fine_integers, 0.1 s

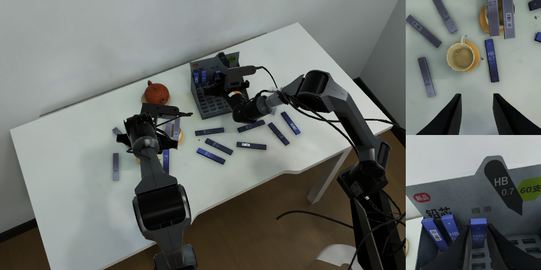R 522 -93 101, 96 -10 -26, -14 -98 -15, 17. L 331 234 161, 30 -12 -95, -54 -84 -6, 31. Camera -250 365 1123, 48 -25 -84, -46 -89 0
52226,-9312,10129,-24513,3092,-18873,1717,33055,23450,16092,29449,-8789,5016,3103

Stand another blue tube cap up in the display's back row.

52503,-9314,9562,-25319,2838,-18167,208,33082,23455,16110,29452,-8804,5036,3166
